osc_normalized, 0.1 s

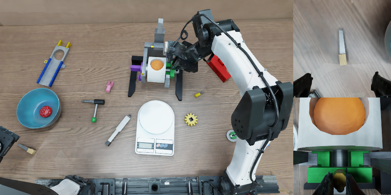R 430 -83 151, 5 50 -86, 99 -11 -1, 13. L 146 505 133, 13 22 -97, 87 -50 0, 63. Camera 65 26 792, 35 0 -94, -3 -100 -1

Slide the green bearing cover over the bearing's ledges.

[0.000, 0.000, 0.000, 0.000, 0.000, 0.000, 1.00, 0.000, 0.000, 0.000, 0.000, 0.000, 0.000, -0.40]
